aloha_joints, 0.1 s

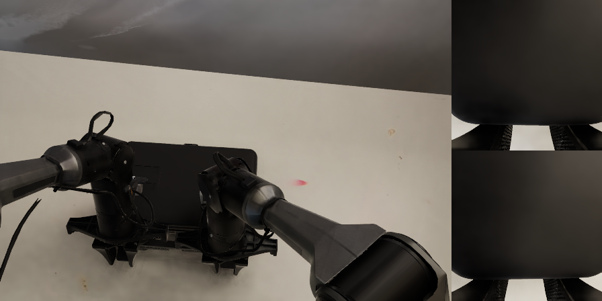R joints 44 126 -86 8 65 38, 255 -15 28, -18 -3 -98, 3 -100 2, 26. L joints -22 114 -66 -10 66 -20, 246 167 34, -32 1 -95, 3 -100 -2, 26. Camera 13 -43 736, 56 7 -82, 12 -99 0
[-0.383, 1.984, -1.146, -0.174, 1.149, -0.350, 0.27, 0.761, 2.194, -1.509, 0.138, 1.140, 0.662, 0.26]

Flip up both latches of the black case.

[-0.384, 1.982, -1.143, -0.176, 1.148, -0.355, 0.43, 0.763, 2.193, -1.508, 0.139, 1.138, 0.664, 0.43]
